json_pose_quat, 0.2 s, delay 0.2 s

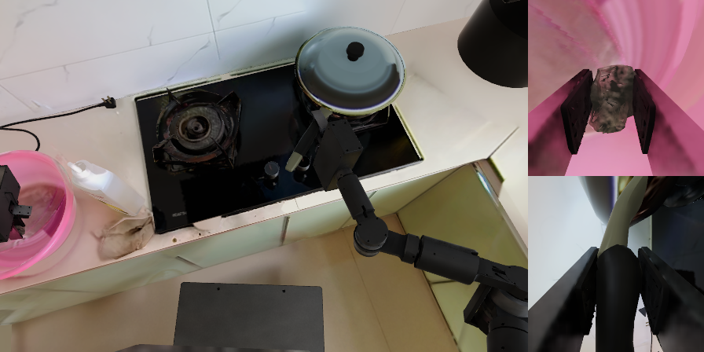R 572 -179 180, 94 31 -15, -19 9 -98, 24. L 303 570 68, -32 21 -92, -92 -31 25, 25. Camera 159 -76 832, 37 3 -93, 3 -100 -2
{"right": {"position": [0.572, -0.179, 0.180], "rotation": [0.554, -0.583, 0.487, -0.342], "gripper": 0.024}, "left": {"position": [0.303, 0.570, 0.068], "rotation": [0.012, 0.784, -0.589, -0.195], "gripper": 0.025}}

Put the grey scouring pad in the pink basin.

{"right": {"gripper": 0.000}, "left": {"position": [0.303, 0.570, 0.067], "gripper": 0.053}}
